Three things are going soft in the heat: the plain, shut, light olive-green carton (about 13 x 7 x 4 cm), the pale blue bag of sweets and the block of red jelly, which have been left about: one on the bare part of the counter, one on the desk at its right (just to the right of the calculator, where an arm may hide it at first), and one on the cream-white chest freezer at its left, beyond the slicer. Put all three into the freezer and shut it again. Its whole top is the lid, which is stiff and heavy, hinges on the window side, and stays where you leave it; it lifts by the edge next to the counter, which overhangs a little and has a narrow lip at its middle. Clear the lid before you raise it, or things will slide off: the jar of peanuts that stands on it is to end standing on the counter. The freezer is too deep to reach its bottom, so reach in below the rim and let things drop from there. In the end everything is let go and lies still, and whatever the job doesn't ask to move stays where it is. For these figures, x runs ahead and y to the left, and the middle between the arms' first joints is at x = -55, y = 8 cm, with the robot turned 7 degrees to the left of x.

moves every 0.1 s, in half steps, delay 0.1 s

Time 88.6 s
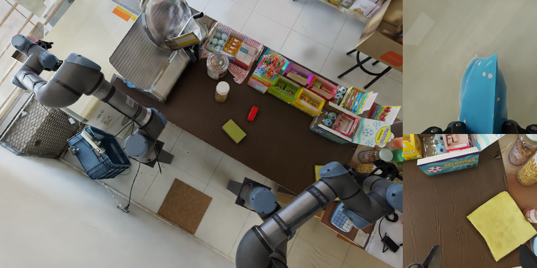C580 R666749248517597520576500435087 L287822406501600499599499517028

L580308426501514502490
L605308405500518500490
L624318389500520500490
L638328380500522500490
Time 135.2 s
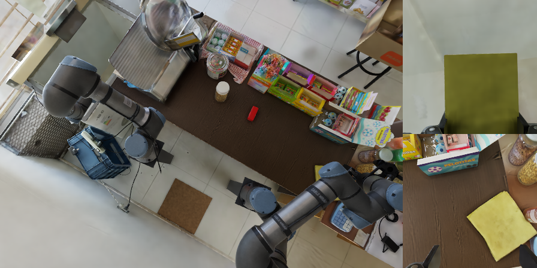C580 R666749248517597520576500435087 L299849395463587531565500576068

L423670588
L437634570
L450602554
L468566534
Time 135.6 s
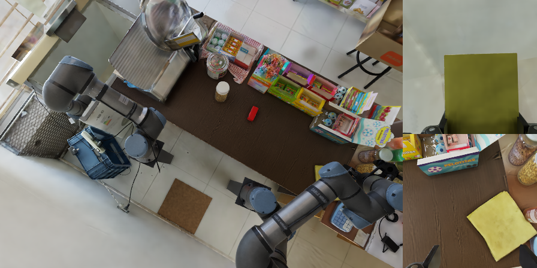C580 R666749248517597520576500435087 L290870405464588532567500575068

L481538523
L490520513
L495508509
L498502505
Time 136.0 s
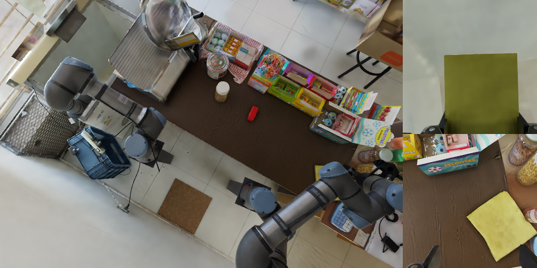C580 R666749248517597520576500435087 L287876408464588532567500574068

L498500505
hold
hold
hold
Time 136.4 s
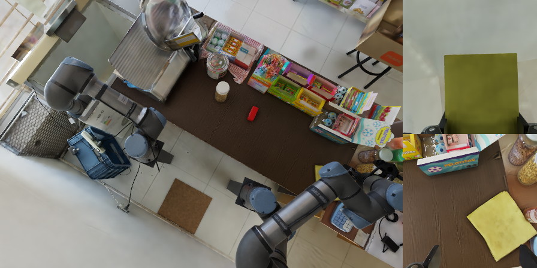C580 R666749248517597520576500435087 L287876409464588532567500574068

hold
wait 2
L501498497500500500520
L501498497500500500520
L501496497500500500520
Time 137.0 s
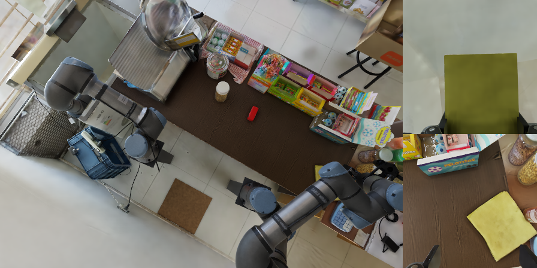C580 R666749248517597520576500435087 L287876409464588532567500574068

L499496498500500500520
L500482500500500500518
L499470498
L510434487500502500500
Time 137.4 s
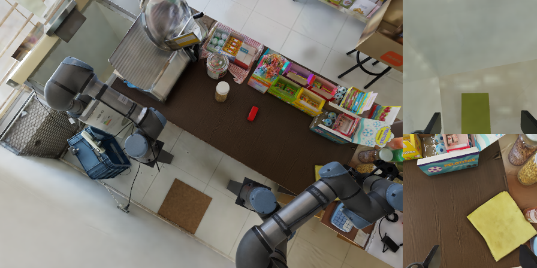C580 R666749248517597520576500435087 L287875409464588532567500574088

L521402477500504500500
L548368453501510502500
L570344432501514502500
L592330412501518502500
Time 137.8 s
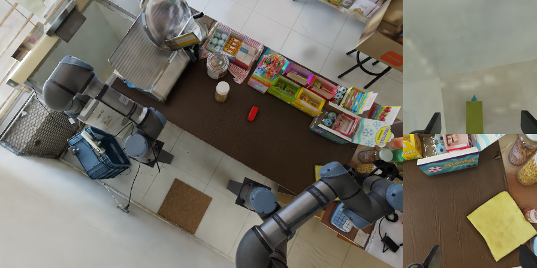C580 R666749248517597520576500435087 L290865406465588533568500573088

L606324398501522502500
L618324389500524500500
L627326386500524500500
L633330384499526498500
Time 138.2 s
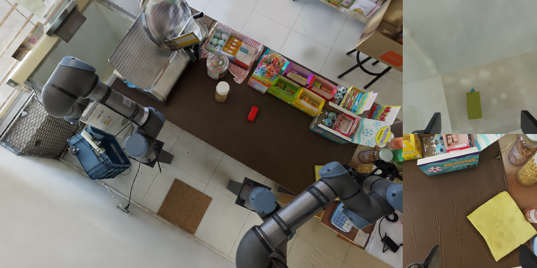C580 R666749248517597520576500435087 L301844395467587536574500567088

L639334383497526497500
L645340383493526494500
L650344383491528493500
L659350384488528492500
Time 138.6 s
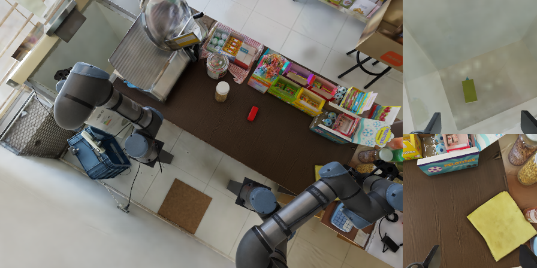C580 R666749248517597520576500435087 L317823381472588538581500559088

L664356386485530489500
L673362387480530488500
L678368389478532487500
L685376391473532487500
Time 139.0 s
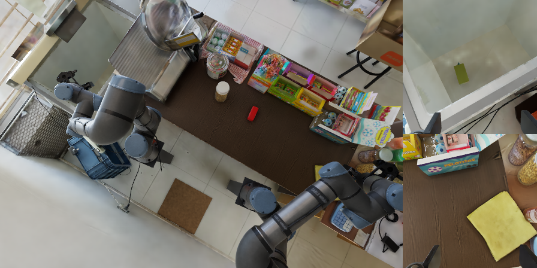C580 R666749248517597520576500435087 L336804367480591536587500548088

L692382393471534486500
L700392396469534486500
L706398400467534487500
L715410407465536488500
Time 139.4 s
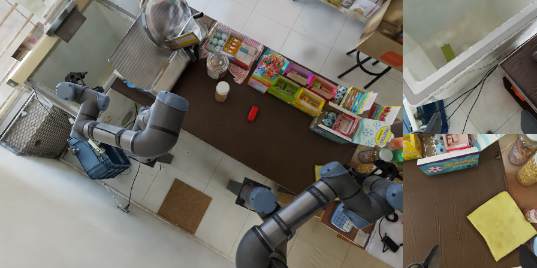C580 R666749248517597520576500435087 L358790355490596527593500536088

L722420413464536490500
L728438424465536492500
L733452432467534493500
L737470441470534495500
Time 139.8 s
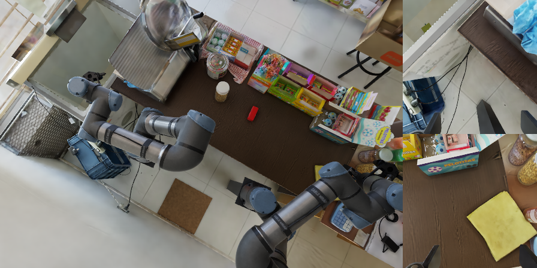C580 R666749248517597520576500435087 L385780345497599514598500522088

L741486451473532496500
L740502460478530498500
L738512467480530499500
L736524472486528501500
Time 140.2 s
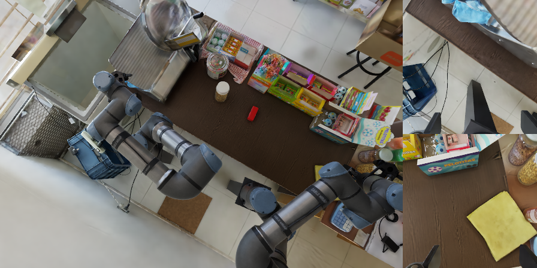C580 R666749248517597520576500435087 L414778339500600502600500508088

L736530476490526502500
L737538480494524500500
L740544481498524501500
L742546482500522500500
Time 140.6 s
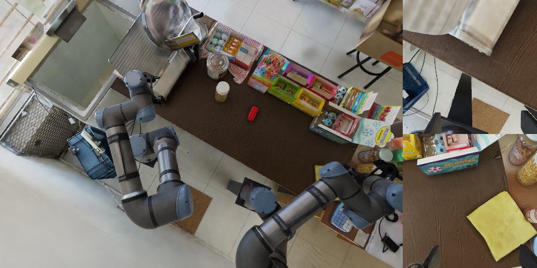C580 R666749248517597520576500435087 L442781337500600498600500497088

L745548484504522499500
L747550483506522498500
L747550485508522499500
L747550483508522499500
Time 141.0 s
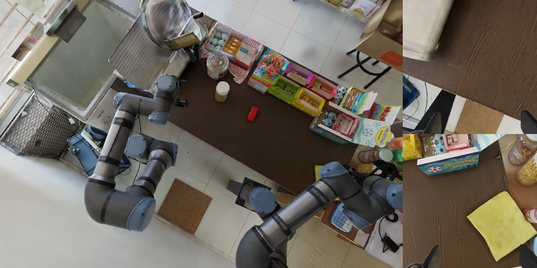C580 R666749248517597520576500435087 L470787336500600499599500488088

L747552483508520499500
L746552485510520498500
L746554485510520498500
L746554485509520496500
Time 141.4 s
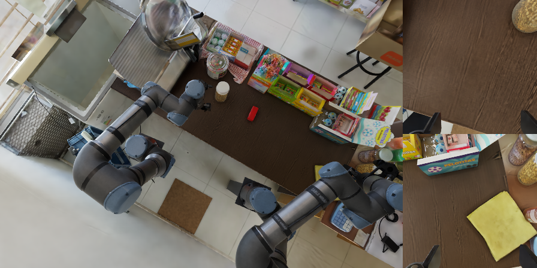C580 R666749248517597520576500435087 L499792335500600502598500479088

L746554485509520496500
L746554485509522496500
L744554488509522496500
L740554488509520496500
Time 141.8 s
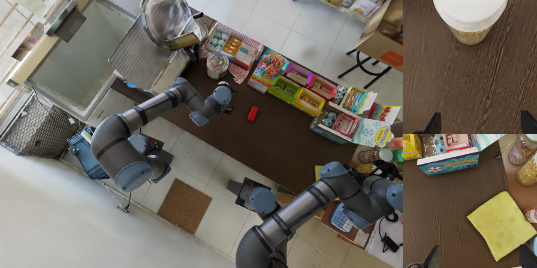C580 R666749248517597520576500435087 L529798334502600506596500471088

L736552489509520496500
L707546490509518496500
L679540490507516497500
L653536491507514497500
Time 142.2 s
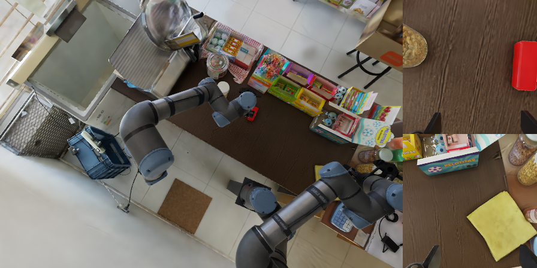C580 R666749248517597520576500435087 L556804333504599510593500463088

L634532492506512498500
L598524494504508499500
L565516496
L538510498
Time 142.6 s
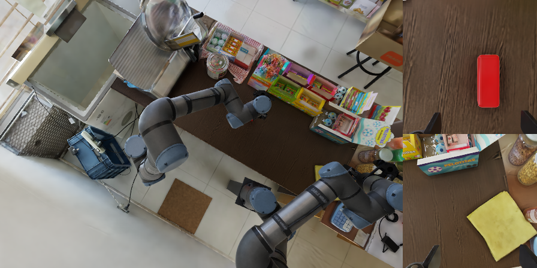C580 R666749248517597520576500435087 L572808332506599512591500458088

L519506499
L508504499
hold
hold
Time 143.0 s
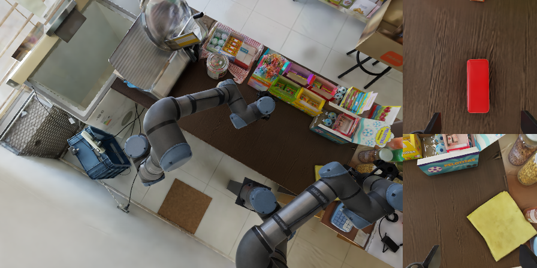C580 R666749248517597520576500435087 L576809332506599512591500458088

hold
hold
hold
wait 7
L505510507500500500477
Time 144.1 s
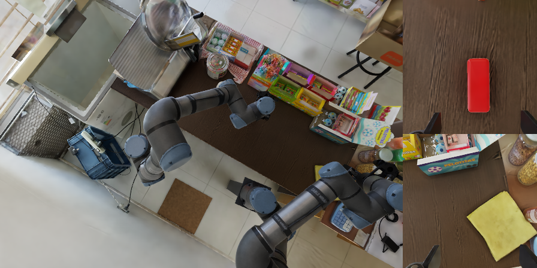C580 R666749248517597520576500435087 L576809332506599512591500458088

L509522512500500500477
L515552522500502500477
L521580531
L521594531500502500489
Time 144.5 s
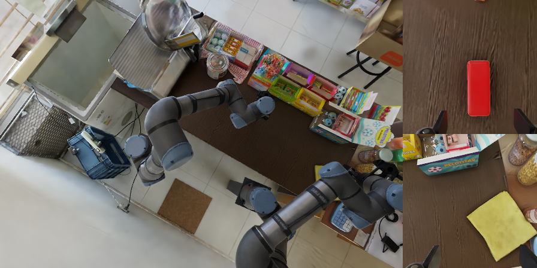C580 R666749248517597520576500435087 L576811333506599512591500458070

L517598528
L512588521
L508576514
L505554507
